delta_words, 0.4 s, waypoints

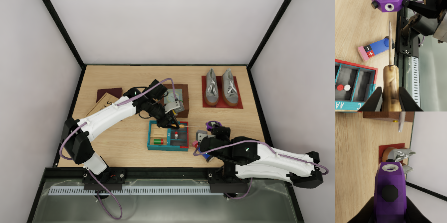R 216 733 340, -2 55 83, -5 -83 55, 24. L 43 723 350, 72 63 -27, 7 -47 -88, 19. Camera 961, 1 86 50, 100 -1 0

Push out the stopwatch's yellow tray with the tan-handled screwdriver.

R left 12 up 8 near 1 tipnear 1 ccw 2 tipleft 5 close 24 L close 19
